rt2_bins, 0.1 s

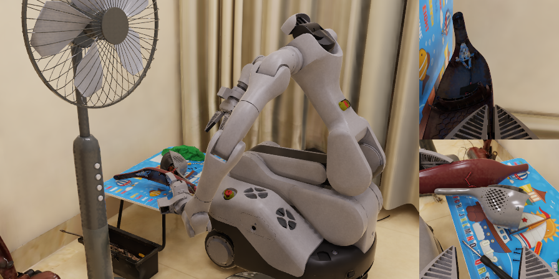R 457 -74 198, 21 64 -74, 95 -30 0, 79. L 432 273 108, 84 -52 15, -4 22 97, 5. Camera -689 1515 875, 56 -76 -34, -81 -59 0

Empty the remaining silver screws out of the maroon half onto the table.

0 128 128 128 128 128 128 84 128 128 128 128 128 128 255
